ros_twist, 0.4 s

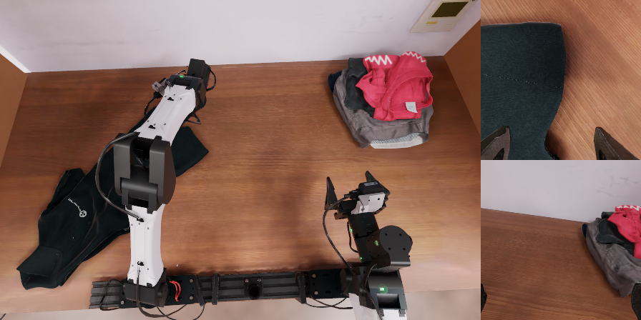R 243 -244 179, 99 6 -13, 8 -99 12, 91. L 515 219 70, 29 48 -83, 77 -63 -9, 55. Camera 71 28 797, 35 -1 -94, -4 -100 0

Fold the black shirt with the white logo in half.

right_twist: {linear: {x: 0.000, y: 0.000, z: 0.000}, angular: {x: 0.00, y: 0.00, z: 0.00}}
right_gripper: {position: 0.091}
left_twist: {linear: {x: -0.021, y: -0.003, z: -0.095}, angular: {x: 0.01, y: 0.02, z: -0.07}}
left_gripper: {position: 0.051}
